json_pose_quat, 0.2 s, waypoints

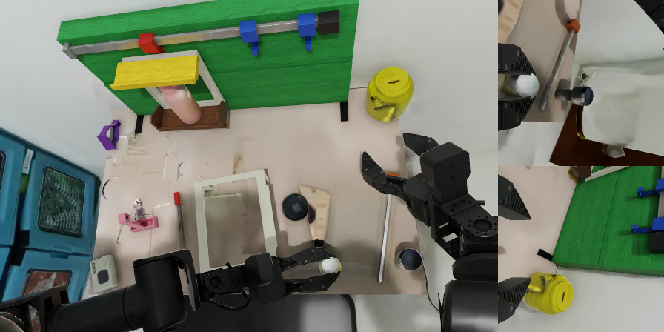R 398 -325 181, 75 35 -56, 42 -91 0, 76. L 184 -214 77, 22 -84 -50, -97 -26 0, 26. Camera 150 -205 829, 32 21 -93, 3 -98 -21
{"right": {"position": [0.398, -0.325, 0.181], "rotation": [0.100, -0.862, -0.188, -0.459], "gripper": 0.076}, "left": {"position": [0.184, -0.214, 0.077], "rotation": [0.306, 0.687, -0.527, 0.396], "gripper": 0.026}}

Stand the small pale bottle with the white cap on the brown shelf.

{"right": {"position": [0.397, -0.325, 0.181], "gripper": 0.077}, "left": {"gripper": 0.000}}
